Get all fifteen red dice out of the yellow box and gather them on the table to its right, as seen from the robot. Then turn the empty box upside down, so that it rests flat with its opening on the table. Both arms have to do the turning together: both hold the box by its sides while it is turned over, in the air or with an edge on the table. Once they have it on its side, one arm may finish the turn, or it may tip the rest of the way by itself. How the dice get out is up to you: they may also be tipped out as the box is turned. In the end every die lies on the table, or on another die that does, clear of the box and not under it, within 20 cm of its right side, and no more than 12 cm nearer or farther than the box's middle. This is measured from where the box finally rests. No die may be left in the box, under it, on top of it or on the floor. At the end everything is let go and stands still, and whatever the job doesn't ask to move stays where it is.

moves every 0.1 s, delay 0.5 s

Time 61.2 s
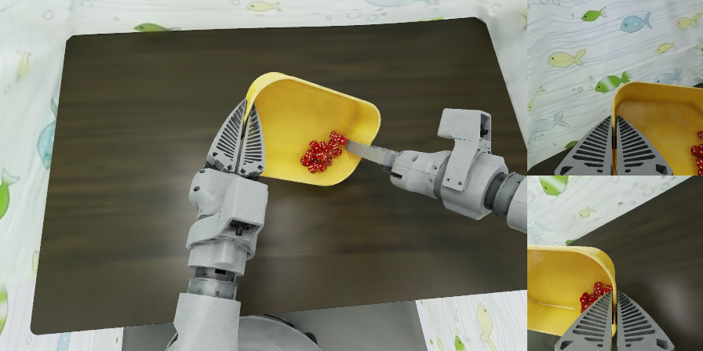C574 R544643309447568551583555514004e574574190 L496612312512508599593533486004e429596162 E500533

R506501497501499495500 L502506495510505498497
R504500499501500497500 L501505498506503499497
R502500500 L501503500
R501499501
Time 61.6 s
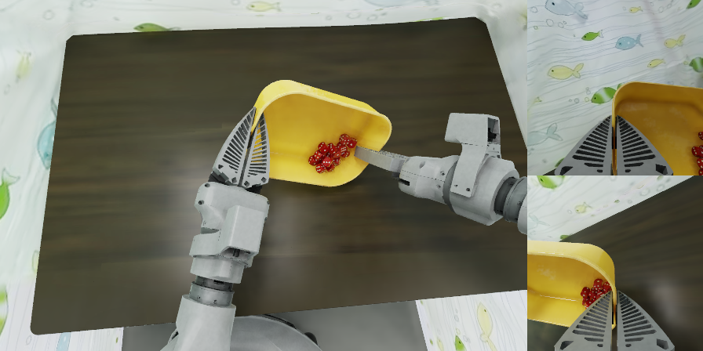C574 R547644306450571549586549515004e576574187 L499614310520491598593533484004e427596164 E500533

R501499502
R501499502
R501499502
R501498502
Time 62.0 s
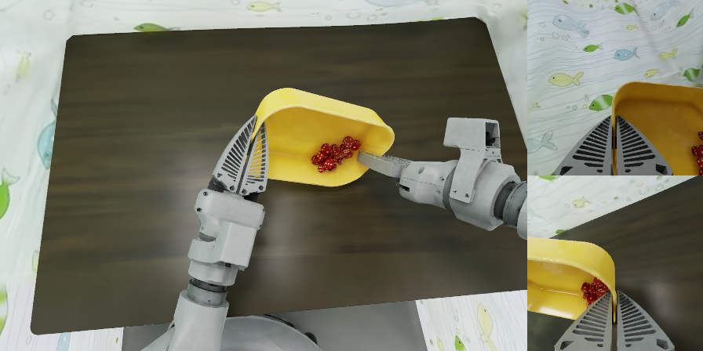C574 R548644305453573549588545516004e578575185 L500615308524482596593532483004e427594168 E500533

R501498502
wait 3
R500501500502501500490 L499503498500500500514
R500504499504502501495 L499506497
R499508494508504500496 L499509494498500501500
R498512488510505500496 L499508492497500502493
R495514482512505500496 L498509490496499503492
R495514481513505500496 L496509490495498504500
R494509482513505500496 L498506490495498504500
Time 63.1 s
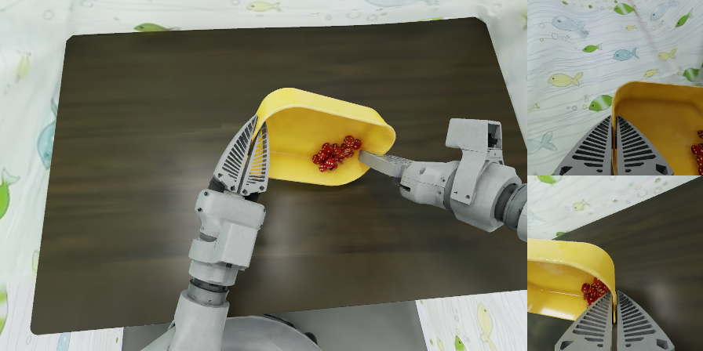C574 R549643306453571553587546516004e579578181 L499616308524483596593533483014e427594167 E500533

R495507483512505500496 L498503490495498504500
R495505484511505500496 L498501491495498503500
R495504485510505500496 L498501492496498503500
R495503486510504500496 L498502492496498503500
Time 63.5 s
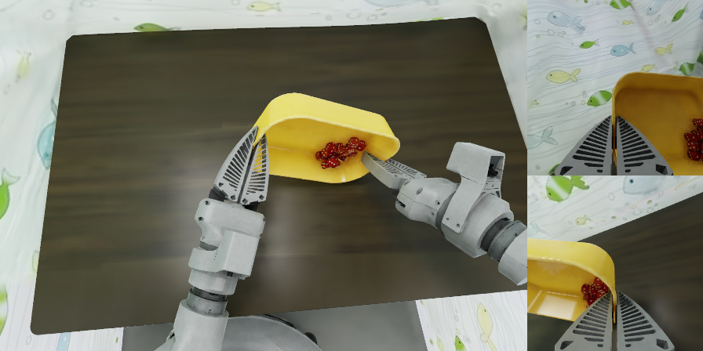C574 R550644304459559569589543516004e580588164 L500619304524488596592535482004e425596163 E500533

R496502487511504500496 L498502492496498503500
R496502488511504500496 L498502492496497503500
R495504488510504501496 L497502493496497503500
R494506488509504501496 L497502493495497503500
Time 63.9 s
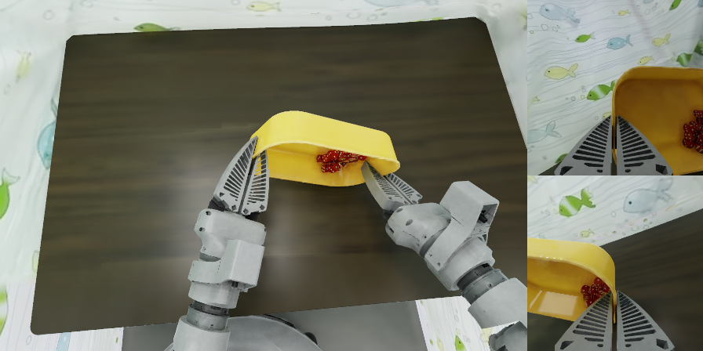C574 R550644300465546582590540516004e577595147 L499620301521495598590539482004e423598157 E500533

R495506488508504500496 L498502493495497503500
R495505490508504500496 L498501495496497502500
R495505492508504500496 L498501496496497502500
R494504495507503501496 L497499498496496502500
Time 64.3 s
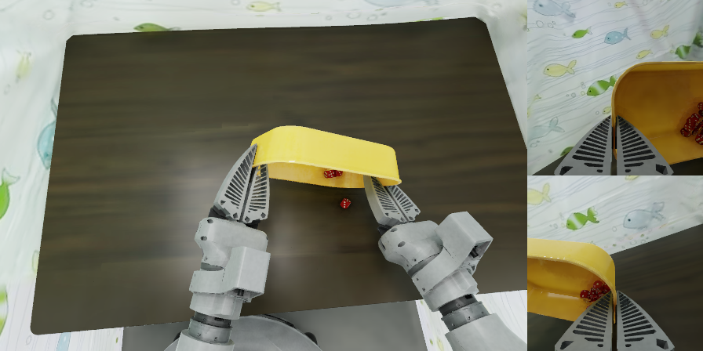C574 R551643296471532590592537517004e572599136 L499621298518502598589542483005e423599153 E500533

R494503497507503501496 L498498500496496502500
R494501500507503500496 L497497502496497502500
R494499502507503500496 L497495504496497502500
R495497505507503500496 L497493506496496502500
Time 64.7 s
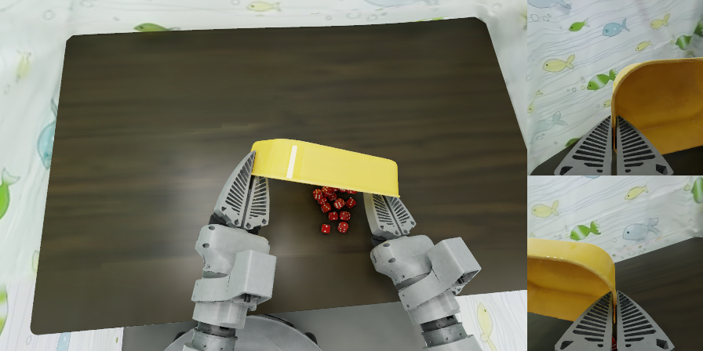C574 R551642294477520595593534516004e566601130 L498623296514509599588545483005e425600151 E500533

R495497506507503500496 L497493507496496502500
R494499504504501500496 L498494505498497501500
R494500502 L498495503
R494501501 L498496502
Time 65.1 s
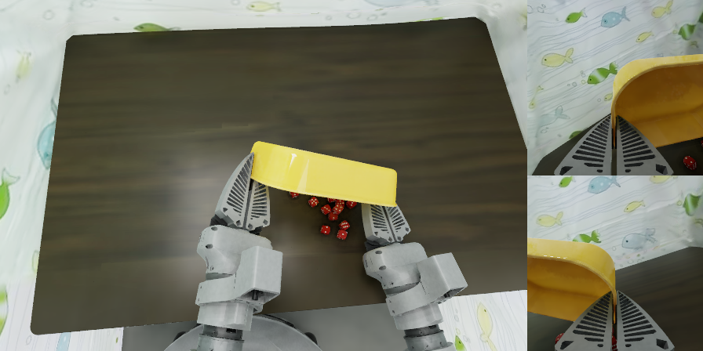C574 R551642293481510598593533515004e559602131 L497623296510515598587547484005e428600151 E500533

R494502500 L498497501
R494502500 L498497501
R494502500 L498497501
R495501500 L499498501
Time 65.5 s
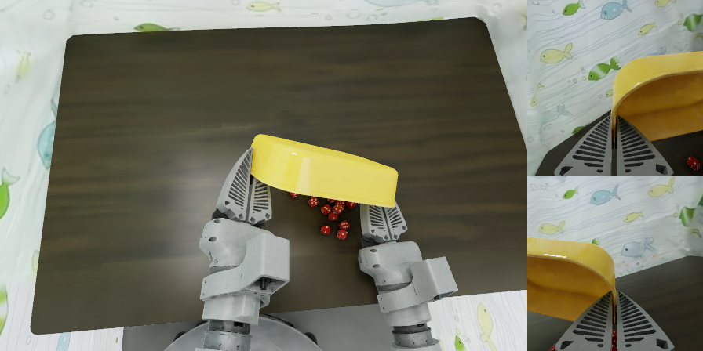C574 R551641294484503599594532514004e555602134 L497622297506519598587548485005e431600153 E500533

R497501500
R497501500
R498501500
hold
hold
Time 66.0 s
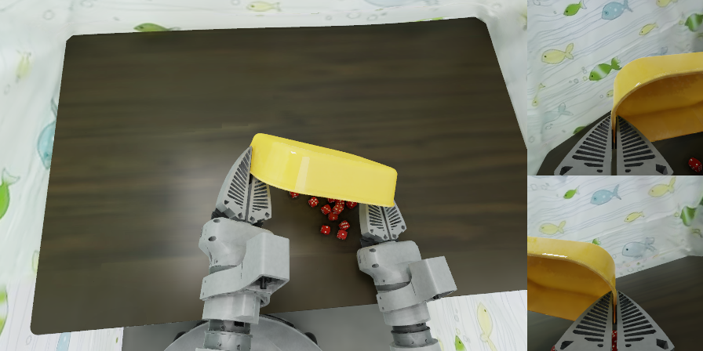C574 R550641294484503599594532514004e555602134 L497622297506519598587548486005e431600153 E500533

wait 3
R496499500500500500508 L497501500500501498496
R493498500500500499500 L493503500499501496500
R490498500500500497500 L488505499499501495500
R489499499500500496500 L487507498500501496508
R483499498500500495500 L480511498500501494500
R478499498500500494500 L474514498500501492500
R469498498501501491500 L465517497501501490500
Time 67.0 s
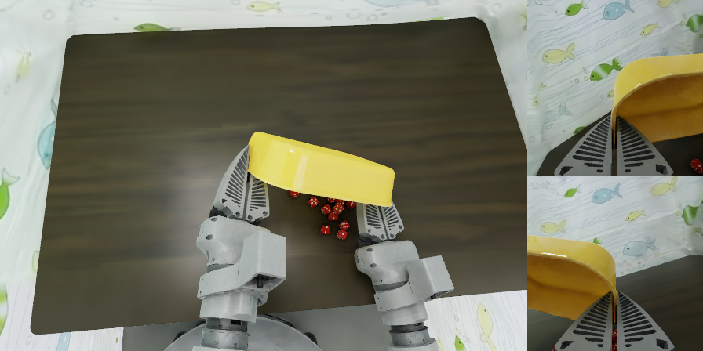C574 R548641295483504599594531515004e555602134 L495622298506519598588546486004e429600152 E500533

R463498497502501489500 L459520496502501489500
R459496497503501489500 L454522495502501488500
R456493498504501489500 L453522496503501488500
R458493499504501490500 L455522496503501489500
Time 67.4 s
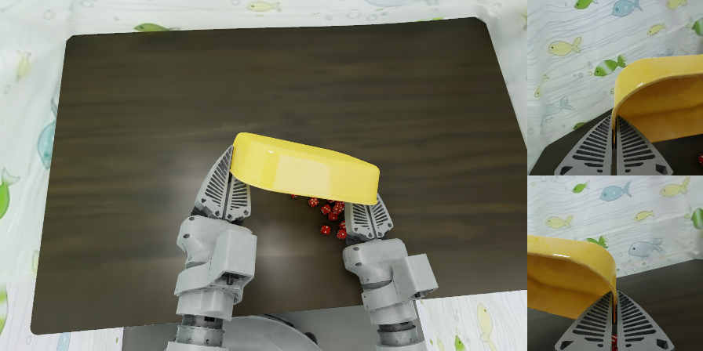C574 R541640295483504598596524515004e553603133 L486625298508518598591538485004e423600148 E500533

R461495498504500491500 L459522496503501489500
R469496499504500493500 L469518496503501491500
R476498499503500494500 L477514496503500494500
R485499499503500497500 L486510498502500496500
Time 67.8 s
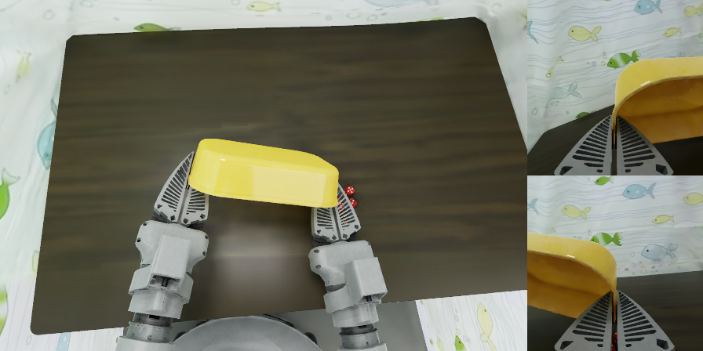C574 R525639293486504599599506514004e548603132 L468632298511513599596523486005e414599142 E500533

R491501499503500499500e489499505 L492508499502501497500
R494503499 L495508499502501498500
R494504499502500499500 L496508499502500498500
R497505500 L498508499
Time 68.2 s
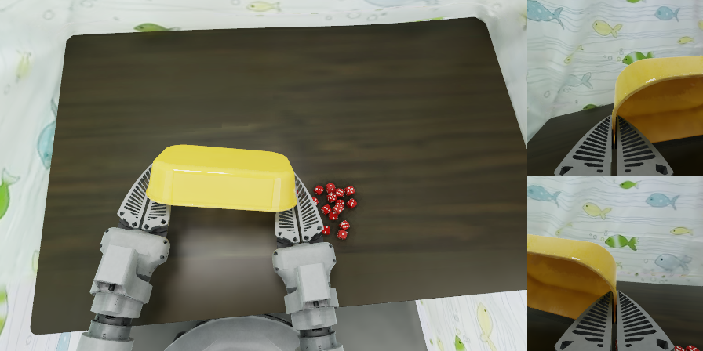C574 R511638293486501599599494514004e543602134 L455639296513507599598512486005e410598140 E500533

R498506499502500500500 L499509499502500499500
R499504499 L501506499
R500504499 L502504500
R501504499 L502502499
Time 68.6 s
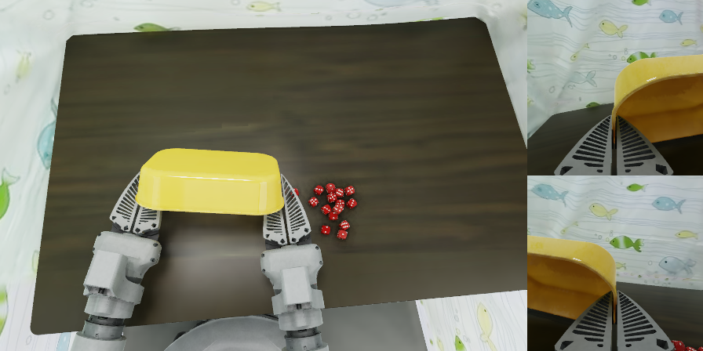C574 R508640292486499599599491514004e539602136 L452643296513504599599510486004e410598142 E500533

R501504499 L502502499
R501504499 L502502499
R501503499 L502503499
R501503498 L502503499
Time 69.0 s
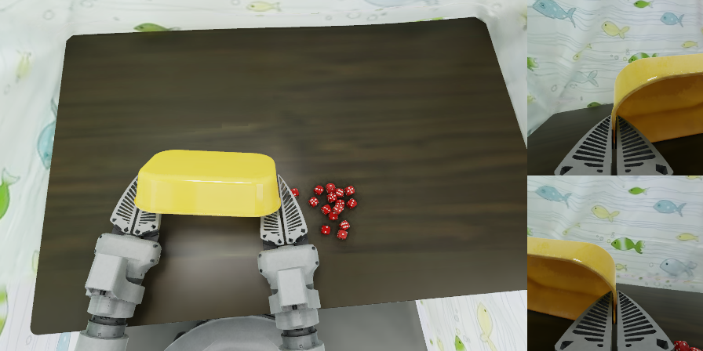C574 R507641292486497599599491514004e538602139 L451644296513501599599509487004e412598145 E500533

R501504498 L502502499
R501503499 L502502499
R501503499 L502502499
R501503499 L502502499
R501503499 L501501499
R501503499 L501501499
R501503499 L502501500
R500502499 L501501500
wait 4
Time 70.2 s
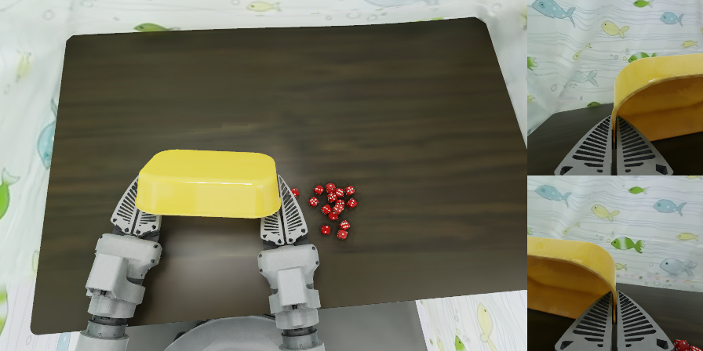C574 R507641292486497599599490514004e538602139 L451645296513502599599509487004e412598145 E500533

hold
L500499495500501500515
L500499491500501500515
L496500479500500500510
L492500471
L496499464498498499500
L500499462497497499500
L513498466492495498500
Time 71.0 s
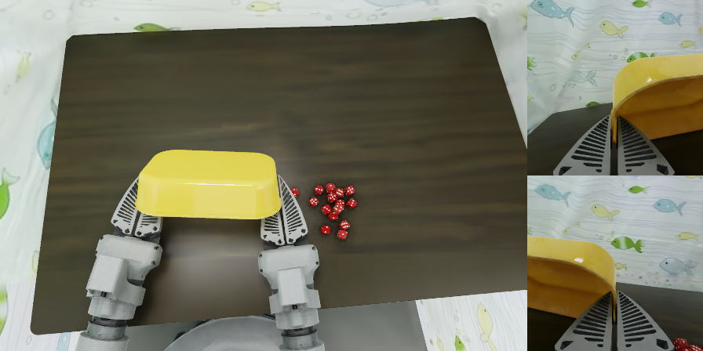C574 R507642292486497599599490514004e538602139 L452645294515502599598509485016e411598142 E500533

R501499500501500500508 L525496471488494497500
R500499500501500500508 L540490480486493496500
R497498501500499499508 L552487486486494495500
R492497501500498499508 L557480495489497494500
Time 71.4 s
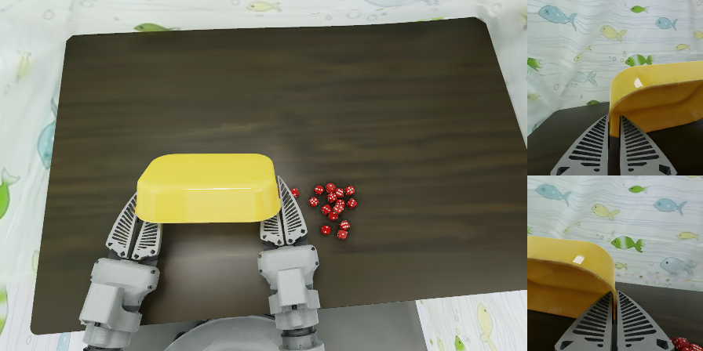C574 R507642292486497599599491514005e538602139 L452644282512503599599508487018e410598131 E500533

R488497499501497499508 L565475500492498494500
R485498498501497499500 L564476503496501495500
R484496498501496499508 L565478505499502496500
R482493499501496500500 L563486503500503497500
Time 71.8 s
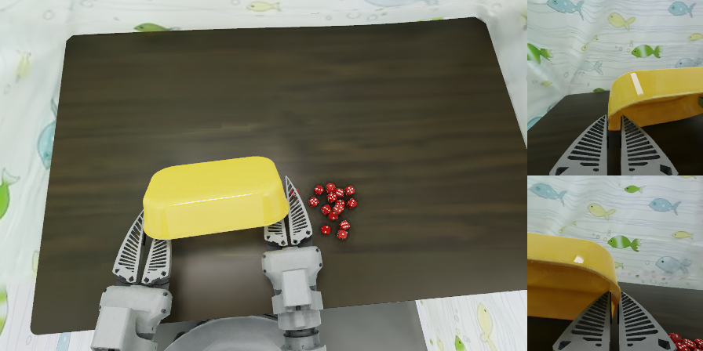C574 R511643292489497599599491511013e538602139 L456642275499521598600504500022e413598120 E500533

R482493499502496500500 L562492501500504497500
R480494499502496499500 L560497500500505497500
R479492499502495499508 L558498500500505497500
R478489500502495499500 L556501499500505497500
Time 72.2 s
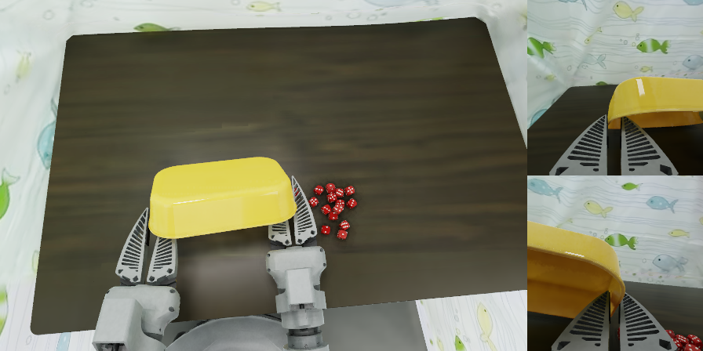C574 R513644292490498599599491510015e538602139 L458636275495528596600501505022e418600118 E500533

R476490499502495500500 L554503498499505497500
R476492498502495500500 L554505498499505497500
R476492498502495500500 L553505498499505497500
R475490499502495500500 L553505498499505497500
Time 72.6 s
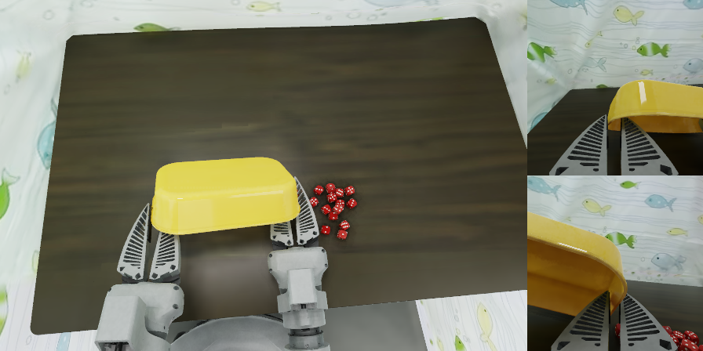C574 R514644292491499600599491509016e539602139 L460633276494527596600501506022e420600119 E500533

R475489499502495500500 L552505498499505497500
R475489499502495499500 L552505498499505497500
R475491498502496499500 L552507497499505497500
R474492498502496499500 L552507498499505497500
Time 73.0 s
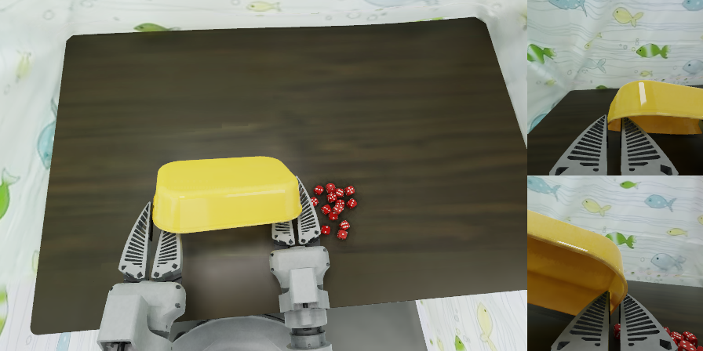C574 R514645292490499600599491509016e539602139 L461633276494527596600501506022e421600119 E500533

R474491498502495500500 L552507498499505497500
R474491498502495500500 L551507498499505497500
R474491498502495499500 L551506499499505497500
R474490498502496499500 L552506499499505498500
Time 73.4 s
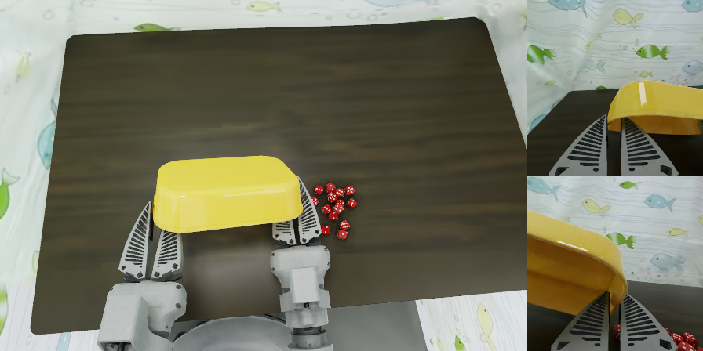C574 R515644292490499600599491510016e539602139 L461632276494527596600501506022e421600119 E500533

R474490499502496499500 L552506499499504498500
R474491498503495499500 L500500500500500500500 B500500500
R475491498503495500500
R476489499502496500500 L502501499
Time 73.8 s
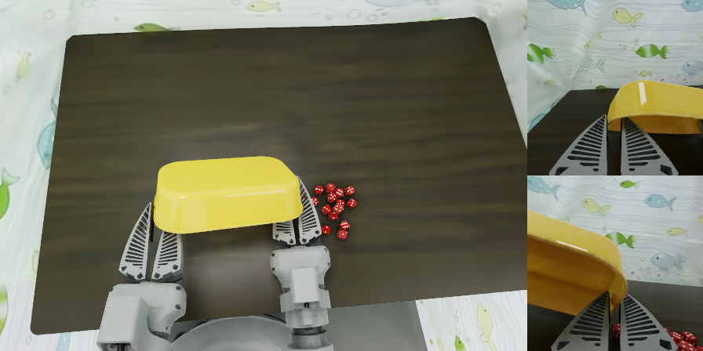C574 R514644292490499600599491510016e539602139 L461632276495527596600500506022e421600119 E500533

R482489501502496500500 L507502499
R483490500502496500500 L507502499
R484492499502496500500 L507501498
R485491499502497500500 L505505496
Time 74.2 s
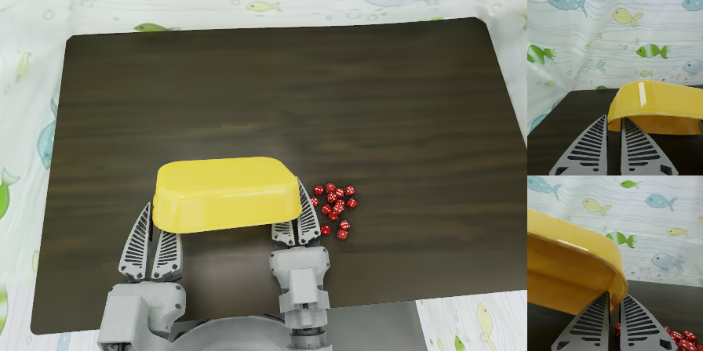C574 R512645292489499599599491511016e539602139 L459632276493527596600502507022e422600118 E500533

R485491500502497500500 L505506497
R486491500502497499500 L507505498
R487492500502497499500 L508503499
R487492500502497500500 L508503499
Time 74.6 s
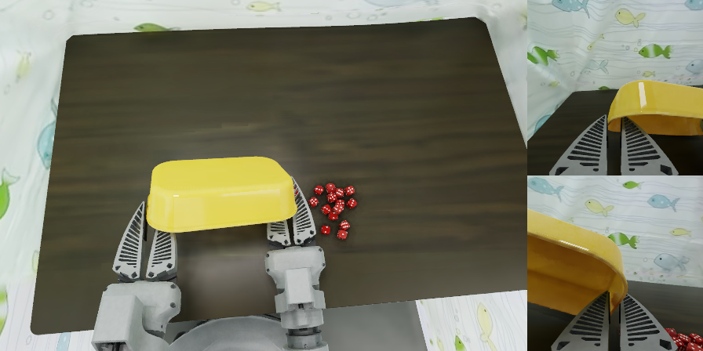C574 R512644292489499599599491511016e538602139 L458632276492527596600502507022e421600118 E500533

R487492500502497500500 L508503499
R487491500502497500500 L508502499
R487491500502497500500 L508502499
R487491500502497500500 L508502499
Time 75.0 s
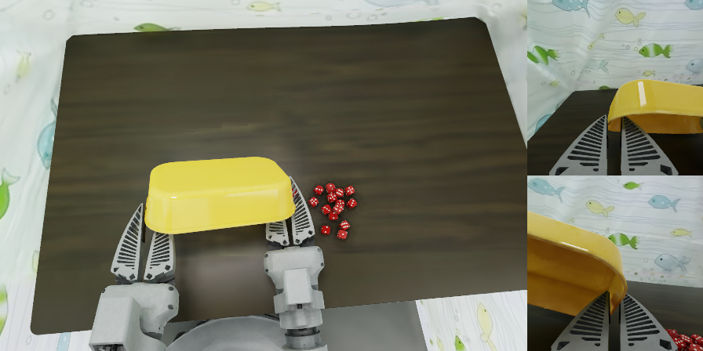C574 R511644292489499599599491511016e538602139 L458633276493527596600503507022e421600118 E500533

R487491500502497500500 L505503500501502498507
R487491500502497500500 L502505502502503499507
R487491500502497500500 L497509504502504499500
R489491501502498500500 L493511506503504499500
R491491501 L492511508504504500500
R493492501 L491512509505504500500
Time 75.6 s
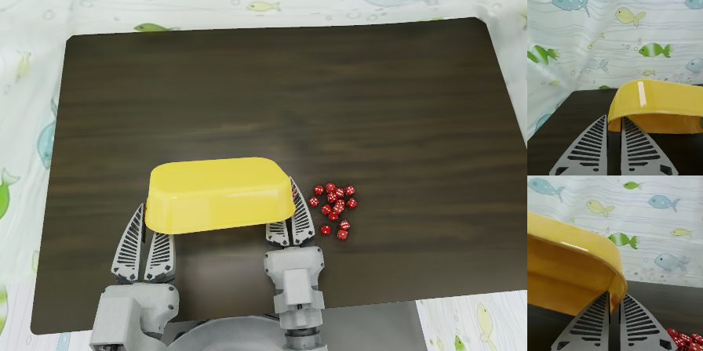C574 R511644292489499599599491511016e538602139 L458633276493526596600502507024e420600118 E500533

R494493501 L490511510505504500500
R495494501 L490511510504503500500
R498495502 L491508509504502500500
R500497501 L492505507503501500500
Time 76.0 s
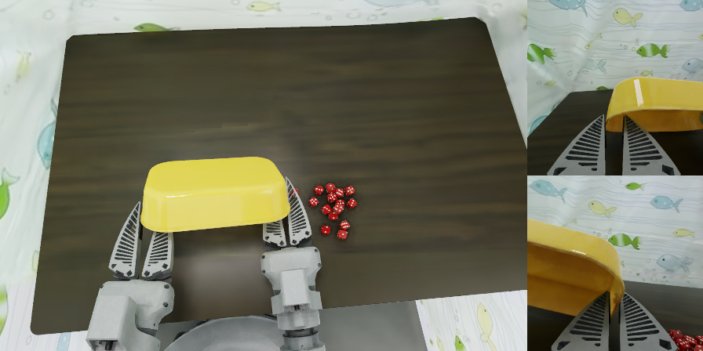C574 R509644292487498599599491512015e538602139 L456637278498523597600503501029e417599119 E500533

R500498501 L493501505
L494498503
L495497502
L495497502
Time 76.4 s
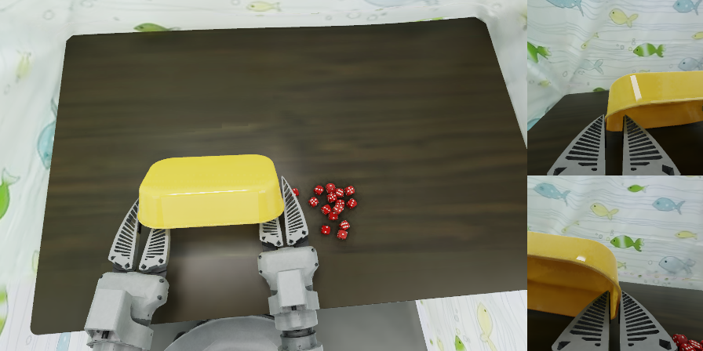C574 R507642292486497599599491513015e538602139 L454643281503518598600503496029e414599122 E500533

L495497502
L495497502
L495498501
L497499501
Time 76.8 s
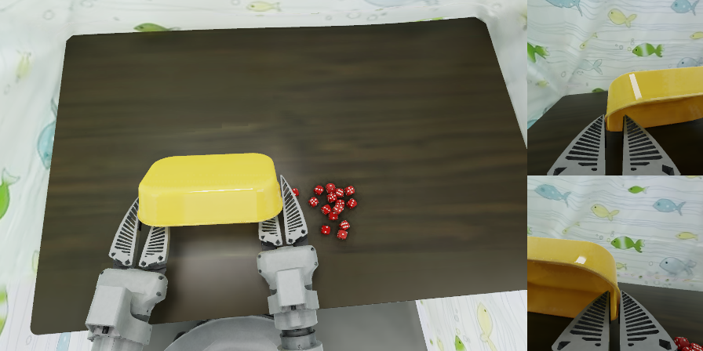C574 R507642292486497599599491514014e537602139 L453643281504517598600504495029e413599123 E500533

L498499500
hold
hold
hold
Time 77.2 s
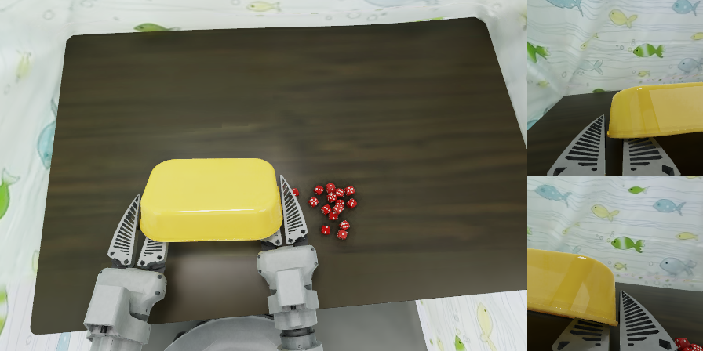C574 R507642292486497599599491514014e537602139 L453643282504516599600503496029e413599124 E500533

hold
R500501500500498497490
R498501500500497495490
R499501499500497496493
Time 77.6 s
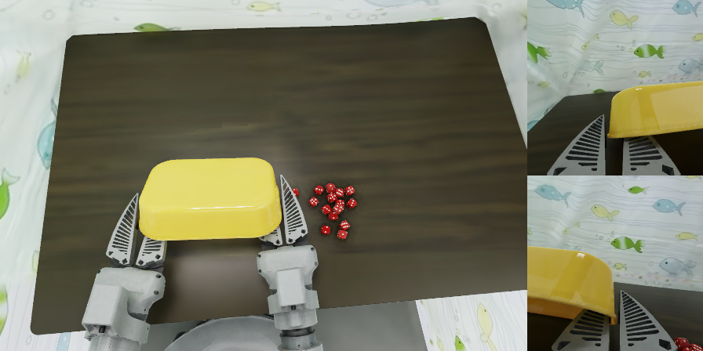C574 R507642292486497599599491513014e538602139 L452643282503516599600503496029e413599124 E500533

R499501499500499498495
R499502498499500499495
R499503498499500500495
R500503498
R500502499
hold
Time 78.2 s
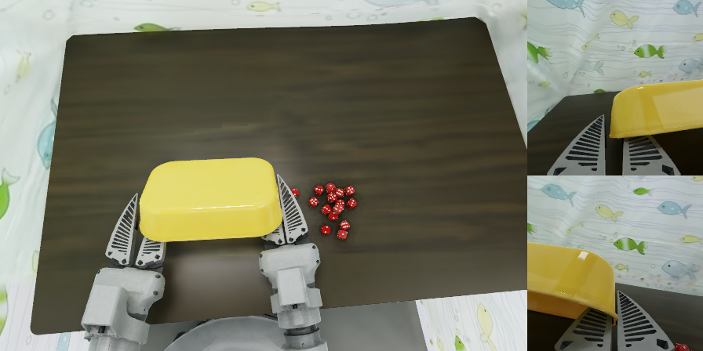C574 R507641292483497599598486516005e539602139 L452643282503516599600503496029e413599123 E500533

hold
L501502495
L501504490
L502507482
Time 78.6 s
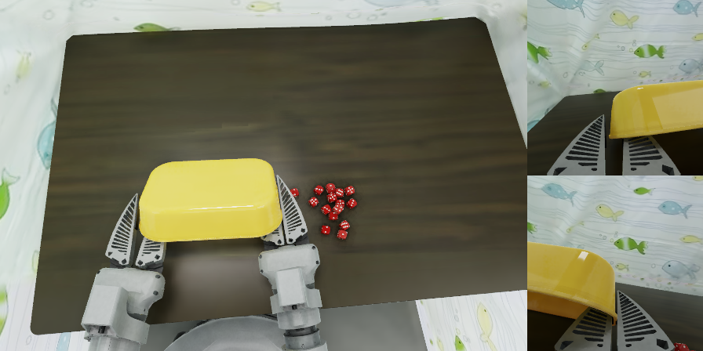C574 R507641292483497599598486516005e539602139 L452643282503516599600503496029e413599123 E500533

L502509476
L505510470
L507510468
L518508472496499500500
L527506477493497499500
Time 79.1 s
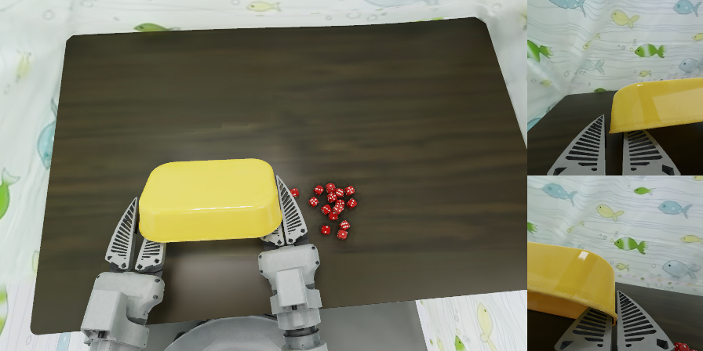C574 R507641292483497599598486516004e539602138 L452644279503516599600503497029e413598120 E500533

L535503483490495498500
L538502487488494498500
L538496497488494497500
L535492505489494497500
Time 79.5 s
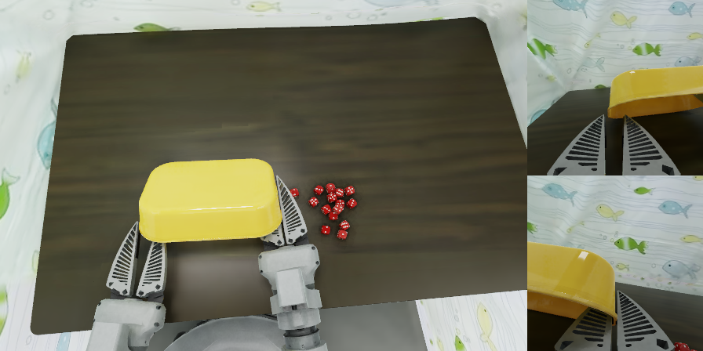C574 R507641292483497599598486516004e539602138 L454647268502518598600503498029e415598114 E500533

L526485511492495498500
L519481514494497499500
L511483510497499500500
L507486506
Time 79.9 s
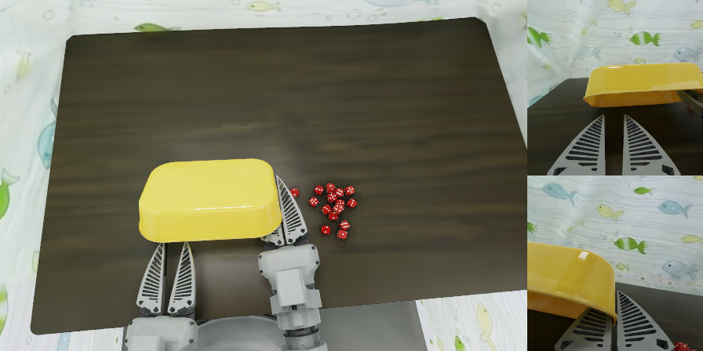C574 R507641292483497599598486516004e539602138 L468648263495532594600500505029e425599111 E500533

L504493502
L503497501
L502499500
hold
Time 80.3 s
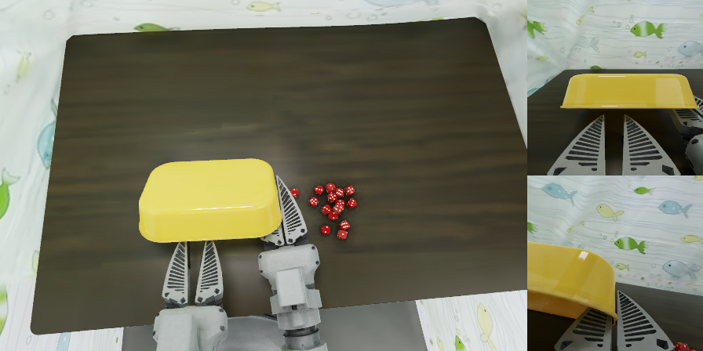C574 R507641292483497599598486516004e539602138 L475642267491541591599498510029e435601115 E500533

hold
hold
hold
hold
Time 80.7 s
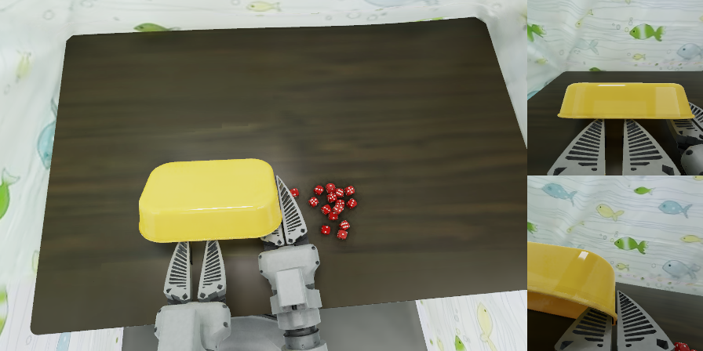C574 R507642292483497599598486516004e539602138 L476640267491541591599499510029e436601117 E500533

hold
R500501500500500500517 L500500501
R500501500500500500517 L500500501500502500500
R501503496500500500515
R502502492 L498501500
R504502478 L500502499
R506499466 L500503499
R508498454498500500500 L500504497497500500500
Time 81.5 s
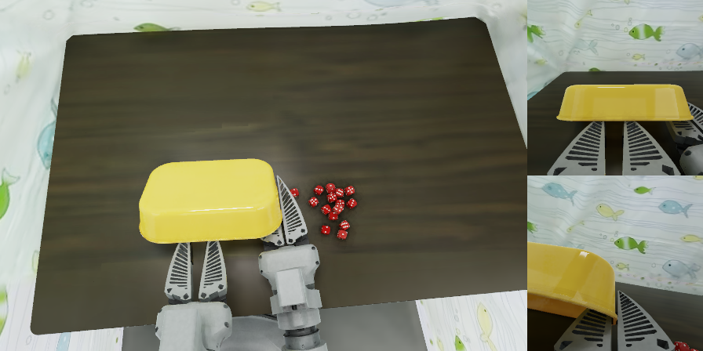C574 R507642292483498599598486516017e540602138 L477640267492541591600499509029e436601117 E500533

R510499447495501499500 L500505496496500499500
R508499441489502498500 L500509494494500499500
R507497440485502497500 L500513491491500499500
R505493443482502497500 L501517487488500499500
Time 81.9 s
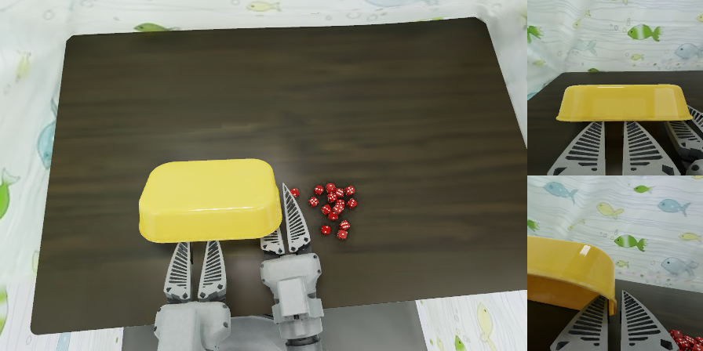C574 R508644285483498599598486516020e542602130 L476640267492541591600499509029e436601117 E500533

R505493447481503497500 L501518486487500499500
R504493457483503497500 L501519486487500499500
R503494465485502497500 L501519486488500499500e504501510
R500495478490501499500 L501517488491500499500e500501509
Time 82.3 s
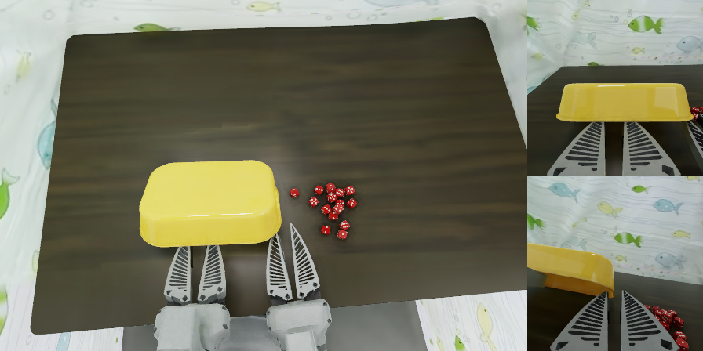C574 R512642264486511598598486516020e547598108 L476645264493549587600499509029e438601117 E500533

R499495487494501500500 L499514491494500500500
R498497494 L500509490496500500500
R498497498 L501506488497500500500
R498497500 L502498481500500500500
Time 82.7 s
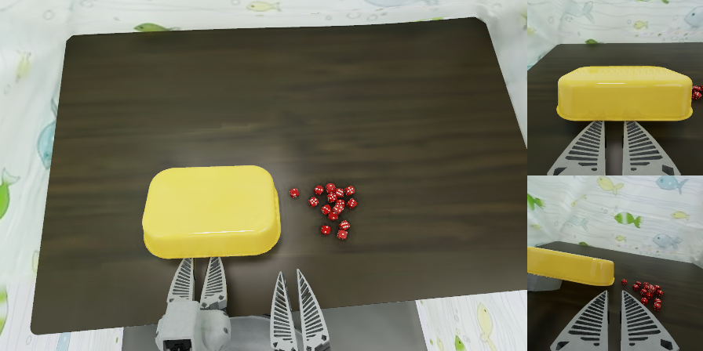C574 R514641248490536593598485516020e549590090 L477653258494564576600499509029e441601119 E500533

R498497501 L503492475503501500500e485496475
R498497501 L500484474507500500500e478494468
R498497501 L500481476509500500500
R499497501 L500488485506500500500
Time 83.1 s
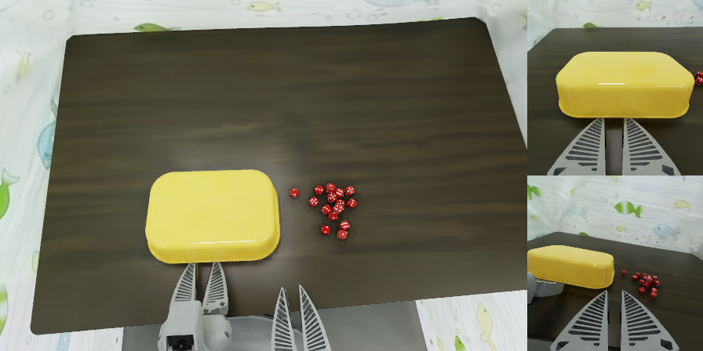C574 R514640244491541591598486516020e548588086 L476657254493569572600500510029e441601118 E500533

R499498501 L497497494
R499498501 L498498500
L499497501
L500497501
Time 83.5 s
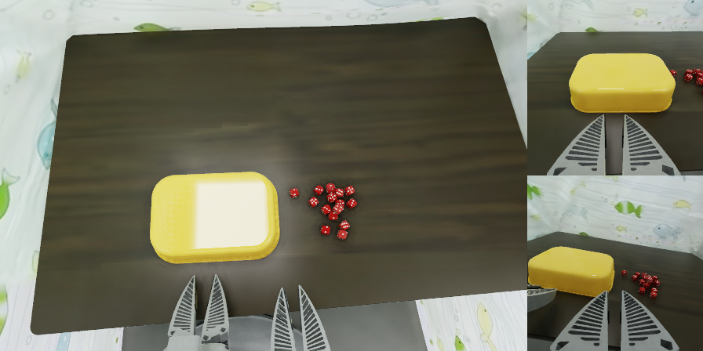C574 R514640244491541591598486516020e548588086 L478652245494563577600499509029e437600111 E500533

L500498501
hold
hold
hold
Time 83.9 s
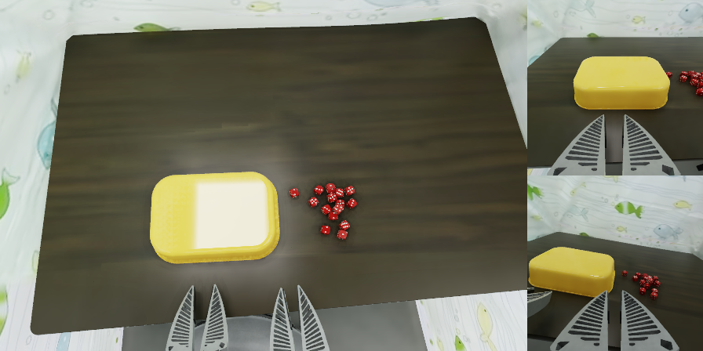C574 R514640244491541591598486516020e548588086 L478651243494562578600499509029e435598107 E500533

hold
hold
hold
hold
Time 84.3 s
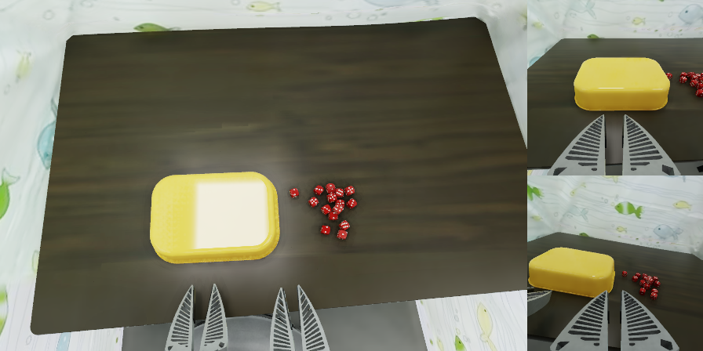C574 R514640244491541591598486516020e548588086 L478651243493562578600499509029e435598106 E500533

hold
hold
hold
hold
